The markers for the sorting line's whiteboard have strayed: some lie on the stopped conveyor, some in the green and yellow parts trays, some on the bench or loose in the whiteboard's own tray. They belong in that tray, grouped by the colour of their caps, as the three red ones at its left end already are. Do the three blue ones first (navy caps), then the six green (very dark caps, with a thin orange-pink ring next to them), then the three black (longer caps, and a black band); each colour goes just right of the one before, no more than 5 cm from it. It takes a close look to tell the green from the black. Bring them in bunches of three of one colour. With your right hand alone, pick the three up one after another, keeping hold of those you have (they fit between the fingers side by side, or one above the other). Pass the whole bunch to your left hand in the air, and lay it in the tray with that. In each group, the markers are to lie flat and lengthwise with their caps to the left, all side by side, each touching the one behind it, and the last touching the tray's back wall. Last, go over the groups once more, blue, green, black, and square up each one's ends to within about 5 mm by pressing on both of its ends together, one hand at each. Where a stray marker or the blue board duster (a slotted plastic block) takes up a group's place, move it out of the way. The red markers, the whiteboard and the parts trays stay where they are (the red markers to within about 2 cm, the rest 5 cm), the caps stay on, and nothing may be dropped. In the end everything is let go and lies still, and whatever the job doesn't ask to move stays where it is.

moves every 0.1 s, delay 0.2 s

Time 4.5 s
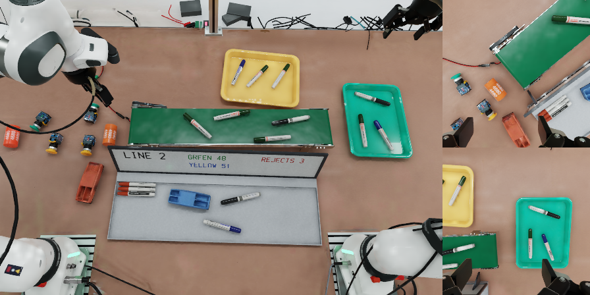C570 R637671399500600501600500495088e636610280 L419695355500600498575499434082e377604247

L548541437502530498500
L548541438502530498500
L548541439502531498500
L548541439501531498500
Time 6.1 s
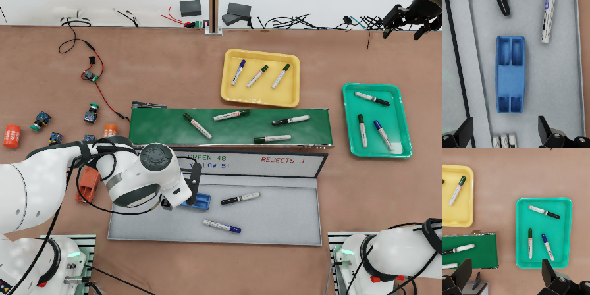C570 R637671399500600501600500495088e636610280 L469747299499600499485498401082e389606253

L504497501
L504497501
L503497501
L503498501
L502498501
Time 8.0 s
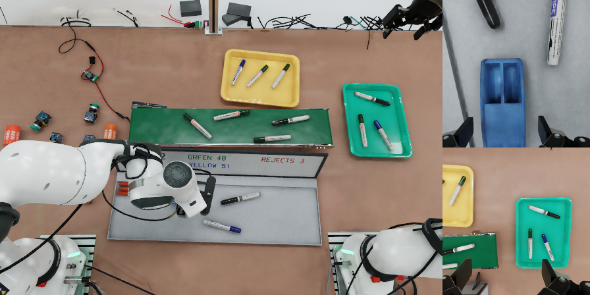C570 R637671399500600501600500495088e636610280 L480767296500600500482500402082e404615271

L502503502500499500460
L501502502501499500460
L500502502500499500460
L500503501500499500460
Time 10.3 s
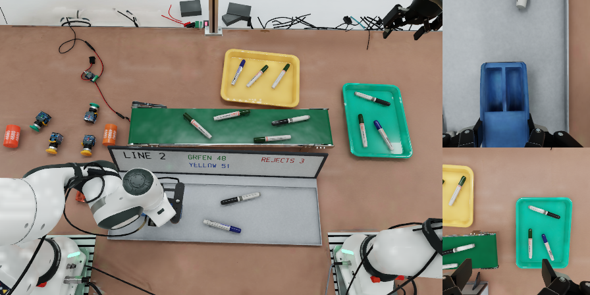C570 R637671399500600501600500495088e636610280 L453761284499600496493495400053e388606250

L454486491504499498490
L471488496503500498490e481518414
L479491501504501499490e491517429
L482494507504501501490
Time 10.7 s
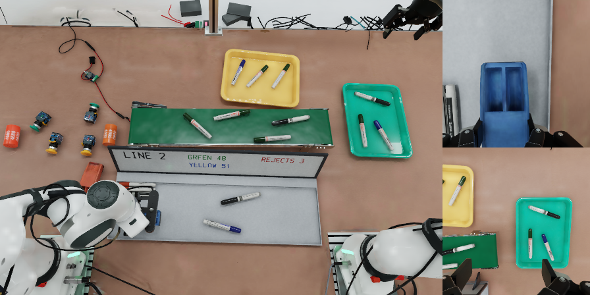C570 R637671399500600501600500495088e636610280 L438759278500600497497497400053e377605234

L485494509504501501490e493510467
L489495507e492506481
L491496504
L491497503
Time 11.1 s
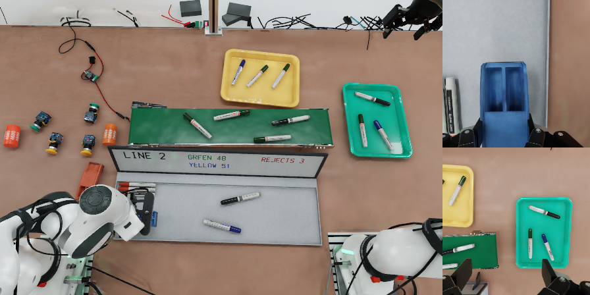C570 R637671399500600501600500495088e636610280 L435758277500600499497499400053e377608221

L492497503
L494496504
L495497504
L495499502
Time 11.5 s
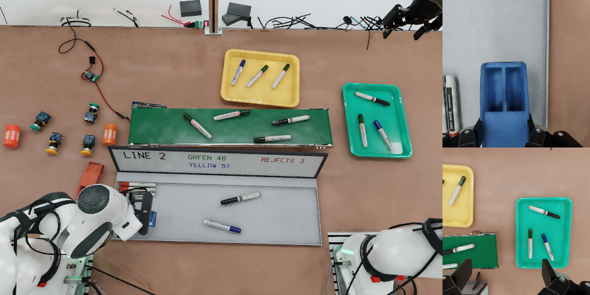C570 R637671399500600501600500495088e636610280 L434758278500600499496499400053e376608219

L495502500
L494504498
L495505498
L495504498e502498506
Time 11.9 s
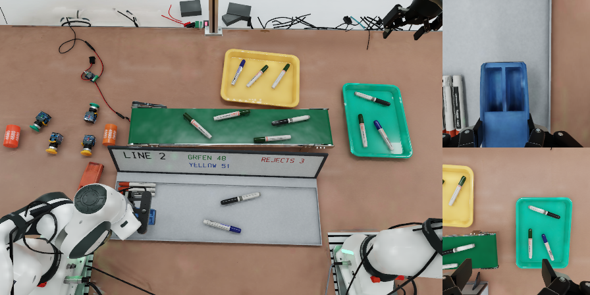C570 R637671399500600501600500495088e636610280 L434756279501600501496501400053e375609216

L496503499
L498503499
L498502499
L499502499
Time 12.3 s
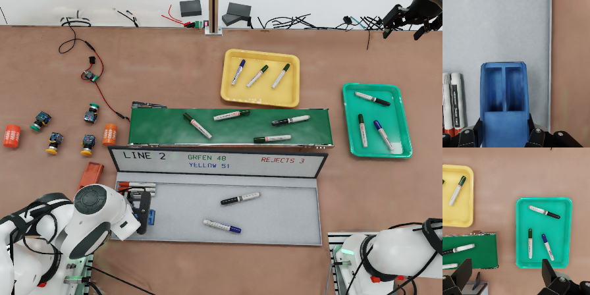C570 R637671399500600501600500495088e636610280 L433756279500600501496501400053e375610216

L500502499
L500501499
hold
L502501499
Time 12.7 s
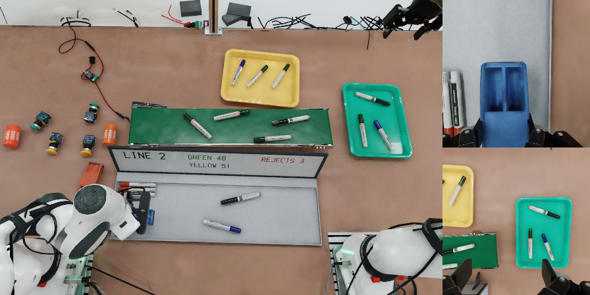C570 R637671399500600501600500495088e636610280 L432757279500600501496501400053e375610216

L502501499
L502500499
L503500499
L504500500e500498507
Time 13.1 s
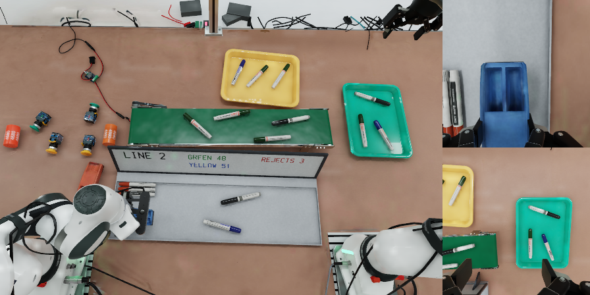C570 R637671399500600501600500495088e636610280 L432757279499600501496501400053e375610216

L504499500
L504499500
L505498501
L505498501
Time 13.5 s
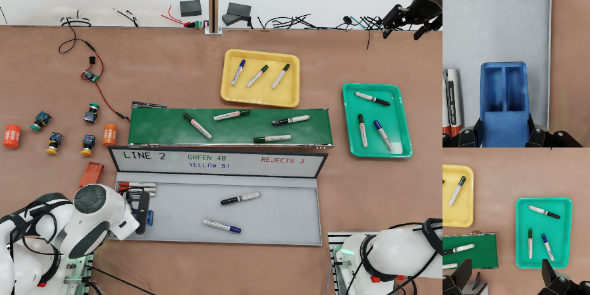C570 R637671399500600501600500495088e636610280 L432757278499600500497500400053e375609217

L505498501
L505498501
R492500503501501500500 L509504501
R484500506502502500500 L513510501
R468518512504504500500 L515518499
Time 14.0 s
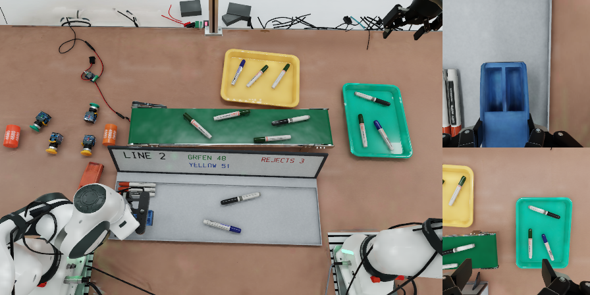C570 R637672399500600501600500495088e636610280 L432758278499600500497500400053e376609218

R454536517506505500500 L517524498
R437552523508507499500 L517526498498498501490
R427560525508509499500 L517526497497497500490
R422562526509510499500 L516522496496497499490
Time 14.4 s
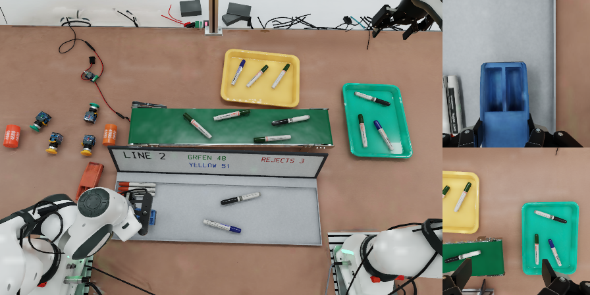C570 R628676403499600505600501493088e634610281 L434762279500600503494503400053e381607224

R422560527510510499500 L514518496497497499490
R423558528510510499460 L511513497497497499490
R425557529511510499460 L509508498498497499490
R424556531511510499460 L508504499
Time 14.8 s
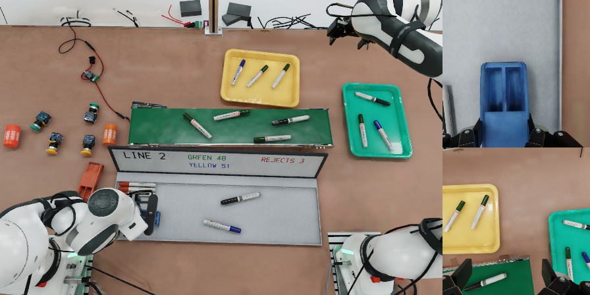C570 R604695410500599514599503484088e630613285 L436768279499600501494501400053e389606238

R424556532511509500476 L507501499
R422556533511509501493 L506501498e504501500
R422555536511509501500 L506501498
R421554540511510502500 L505501498500498500523
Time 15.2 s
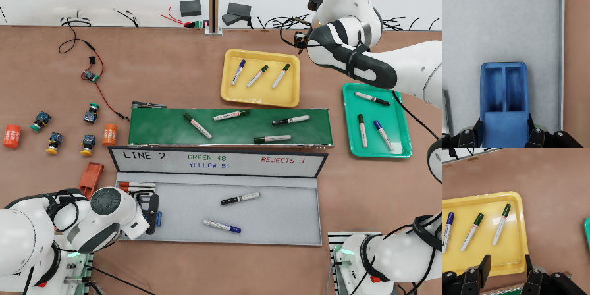C570 R580713417502597524597504476047e623619294 L437769279500600500495500400053e391606243

R421554543511510502500 L505500498500498500523
R420554545512510502500 L505500497499497500524
R419555546512510501500 L505500498499497500517
R426555544512509501500 L505500498499497499500
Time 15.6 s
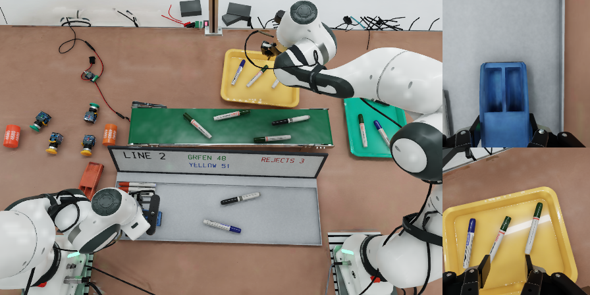C570 R557731423502595533594509468048e613630305 L437770279499600501494501400065e391606243

R433555542512507501500 L504500498
R449550537510506501500 L503500498
R463544533509505501500
R477530528507503501500 L502490500
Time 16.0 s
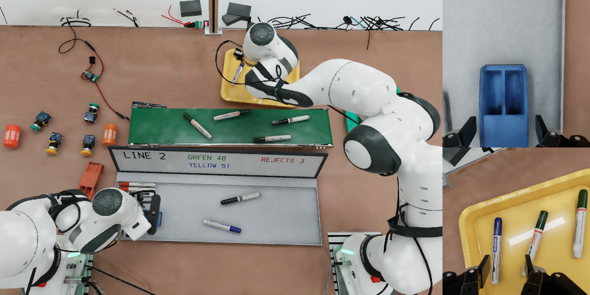C570 R535749430503592540591514462048e599648313 L438770279500600500496500400076e392606243

R485518524506503500500 L503480500
R491505519505502500500 L505467501
R494497515505502500500 L506456505504503501500
R496494511504502499500 L505442525506498501500
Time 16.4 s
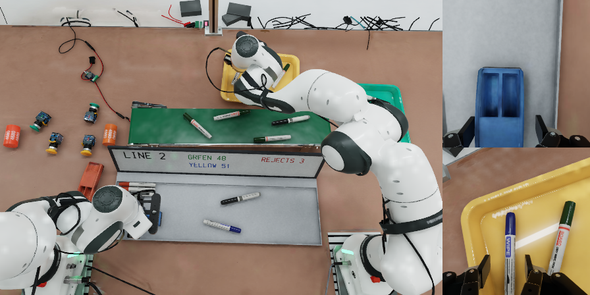C570 R528761435503590543590516460048e593662317 L439769277501600496500496400076e391607240

R497494509504502499500 L502433543507493500500
R498495508504502499500 L500427562506486500500
R498496507503502499500 L497426572505482500500
R498497506 L495427578504479501500
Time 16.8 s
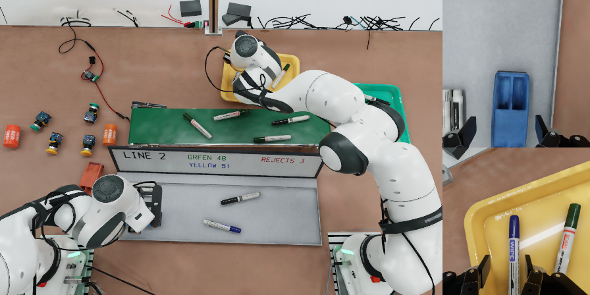C570 R528761436502590544590517460048e593664317 L441756283500600496505496400076e385608224

R498499504 L495430580502478502500
R500500503 L496443568501480502500
L497456557501483502500
L498471538500488502500
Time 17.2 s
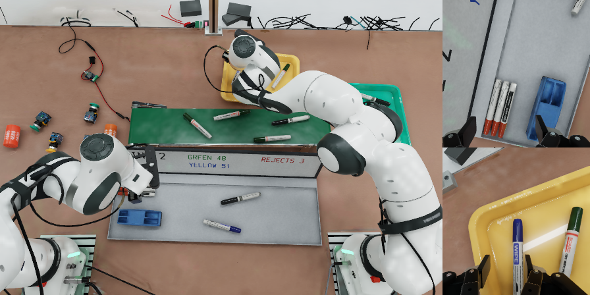C570 R527760438503589546590518460048e592665317 L441736305502600499526499403076e386611216

L498483525500492502500
L498490512499496502500
L497494506
L497495502
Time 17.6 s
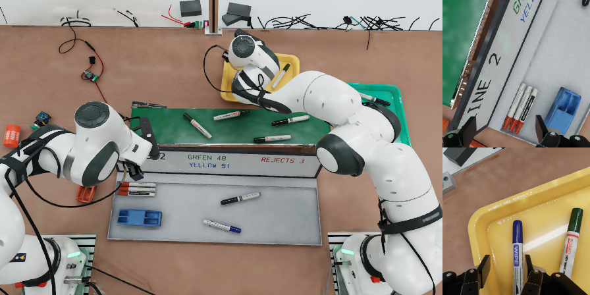C570 R527760438504589546590517459048e592666317 L441727317502600500539500408076e390610221

L496495502500501503500
L495495502500501503500
L495495502500501503500
L497495502
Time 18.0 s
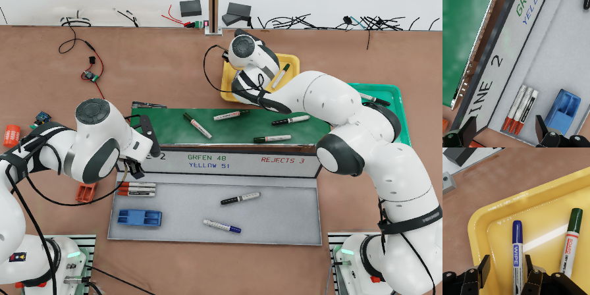C570 R527760438504589546590517459048e592666317 L441727318502600500540499408076e390609222

L498496501
L499498500
hold
hold
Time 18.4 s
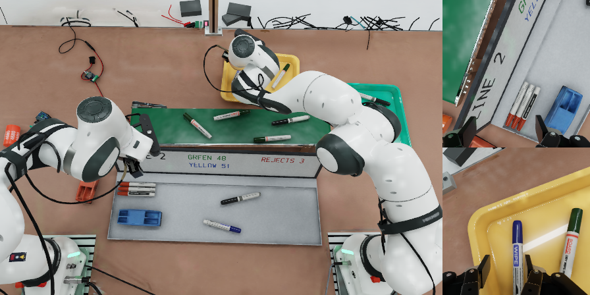C570 R527760438504589546590517459048e592666317 L440726319500600500539500408076e390609222

L501501498
L501501498
L501501499
hold
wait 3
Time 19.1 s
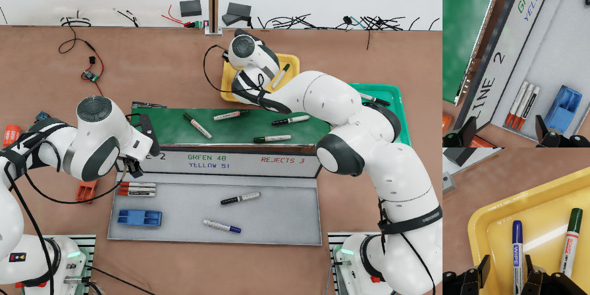C570 R527760438504589546590517459048e592666317 L440726318500600499539499408076e389609223

R504511500500498500500 L501498505501500497500
R507522502500496500500 L501495510501500493500
R508529503500496500500 L503493519501500487500
R507533506501495501500 L505492526500501481500
R504529506501495501500 L507494534500502474500
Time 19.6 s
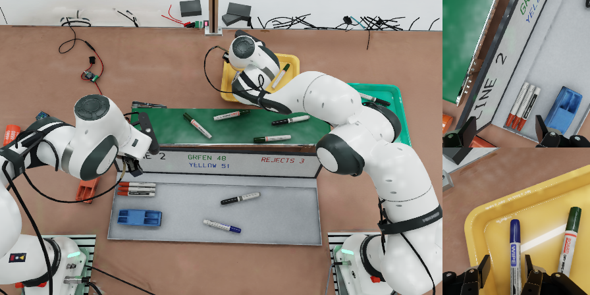C570 R528763438504589546590516459048e592667317 L440725320502600500540499408076e388609223

R501524506501495501500 L507495540500502469500
R499515506501496501500 L507497544501502466500
R497509506502496501500 L507497546501501466500
R496505507502496501500 L509496547502501466500
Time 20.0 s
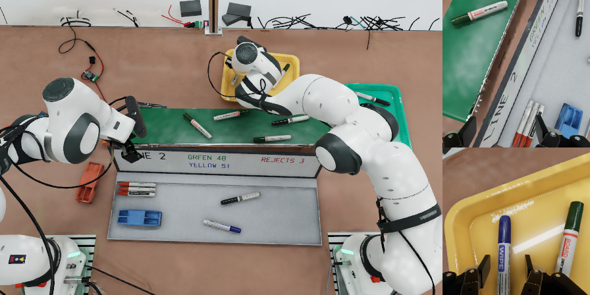C570 R530771438504589545590516460048e593670318 L442721330526596500538489408076e385607229

R496503507502496501500 L511493549502501466500
R496503507502496501500 L514489553503501466500
R496503507502497501500 L515487554502501465500
R496504507502497501460 L515485556502501464500
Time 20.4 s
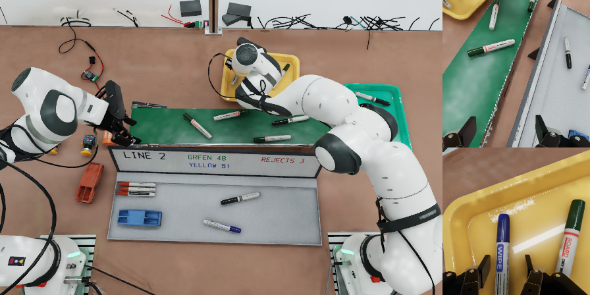C570 R530771438504589545591516461048e593670319 L442721343557582500532477408076e381605244

R497504506502497501460 L513484557503501464500
R498503506501498500460 L511484560504500464500
R499503504501499500469 L510483561504499464500
R499503502500500500483 L509482562504499463500
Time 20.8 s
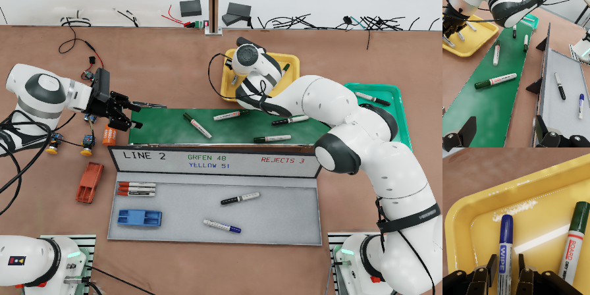C570 R530772439502589546591517463024e593671319 L444718355581558498521468408076e378606262

R499503500500500500483 L509481563505498463500
R500503499500500500483 L507481559505498466500
R500503498 L506481555505497470500
R501488498 L505480546505497475500
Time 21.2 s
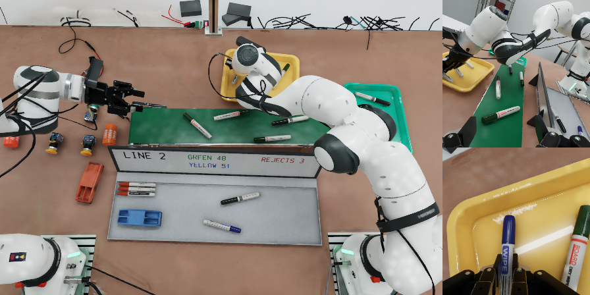C570 R529772440501588547592518464017e593672319 L446716369596528498509462408076e374613283

R501474498 L505477538506497479500
R507460498 L504477528506496486500
R514447499499499499490 L503478520506496490500e498505506
R527452498498497499490 L502478515505496493500
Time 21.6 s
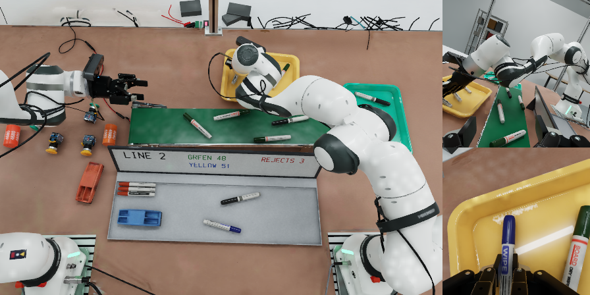C570 R529771440501588547592518464017e593672319 L447715379600507498501461408076e370623298

R540465494497496498490 L501479512505496495500
R554480489495494497490 L501481511505496496500
R562488487495493498490 L502482510505496496500
R566491485496492498490 L502485507504497497500
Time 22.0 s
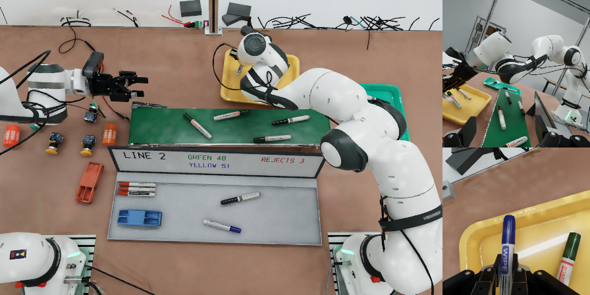C570 R535761445501587549593517468017e597666320 L447714381600503498500461408076e370625300

R567489483496491498490 L501490503503498498500
R567488479496491498490 L500493500
R566486475497491498490 L500496499
R565485471497491498490 L500498498
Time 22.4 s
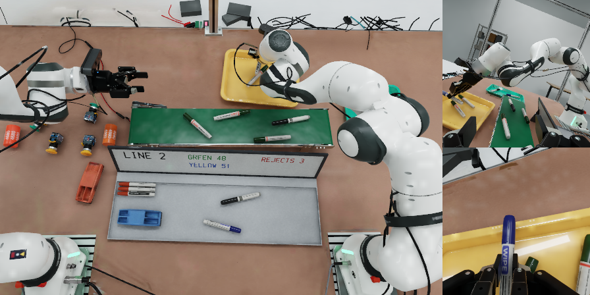C570 R554762448499588547596514475017e606659322 L447710384600500501501465406076e370624300

R565485468497490498490 L500500497
R566485464497490498490 L500501497
R566485461497490498490 L500502497
R567485457498491498490 L500502497
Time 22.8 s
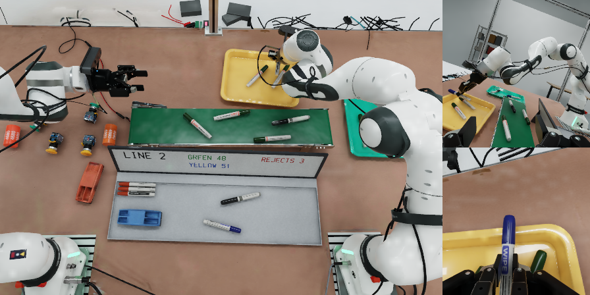C570 R574762447497588547598512484017e617651322 L447709384600500501501466406076e370624299

R567486453498491498490 L499501498
R567486447498491498490
R567486443497490498490
R567485438498490498490
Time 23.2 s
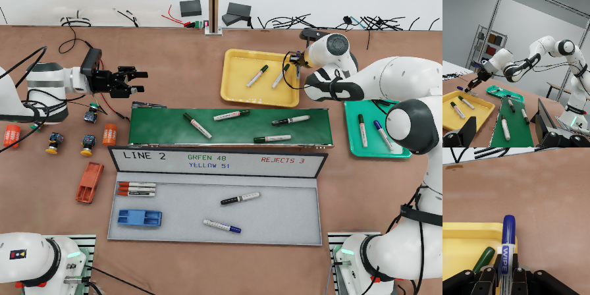C570 R595762442495589546599510493017e629644320 L448710383600500501501465406076e370624299

R568485435498490497490
R568486429498491497490
R568487425498491497490
R567487420498491497490
